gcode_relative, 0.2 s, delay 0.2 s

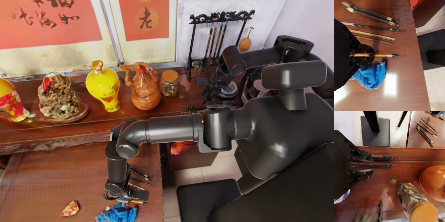R 389 116 312, 17 21 -96, 98 0 18, 31. L -66 619 37, 0 3 -100, -97 25 1, 9. Camera -285 424 1173, 58 -7 -81, -12 -99 0

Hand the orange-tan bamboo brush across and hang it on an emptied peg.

T1 G91 G1 X0.0 Y0.0 Z0.0 A0.0 B0.0 C0.0 S32.2
T2 G91 G1 X0.1 Y0.1 Z-0.5 A0.0 B0.0 C0.0 S0.0
